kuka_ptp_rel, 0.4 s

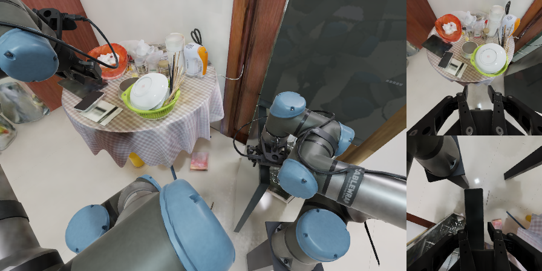R joints -38 -56 -142 -73 89 243, 250 -213 651, -1 0 -100, 19 98 0, 48. L joints -47 -54 -111 -85 71 40, 380 363 929, 47 -3 -88, -2 -100 2, 53. Camera -111 -2 1273, 63 2 -78, 2 -100 0

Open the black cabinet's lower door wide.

R: PTP_REL {A1 1.44, A2 -3.67, A3 1.43, A4 2.22, A5 -0.07, A6 5.50}
R: GRIP(47.5)
L: GRIP(53.6)
